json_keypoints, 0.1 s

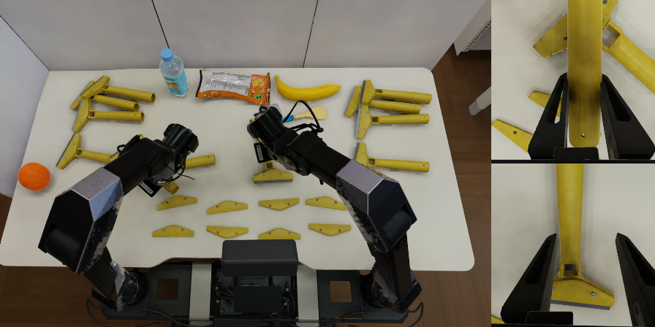R 353 -46 65, 48 14 -86, 28 -96 0, 51. L 268 239 54, 20 27 -94, 76 -65 -2, 27. Camera -3 2 857, 36 2 -93, 1 -100 -2
{"right": {"points": [295.5, -62.7, 168.4, 343.4, -11.5, 64.8, 363.1, -79.5, 64.5]}, "left": {"points": [243.7, 207.4, 167.0, 285.8, 224.2, 53.5, 250.3, 254.3, 54.3]}}

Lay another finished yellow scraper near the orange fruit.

{"right": {"points": [298.6, -46.1, 164.3, 346.2, 5.4, 60.6, 366.3, -63.3, 60.4]}, "left": {"points": [227.0, 271.7, 171.0, 259.3, 300.4, 58.1, 232.9, 314.4, 58.0]}}
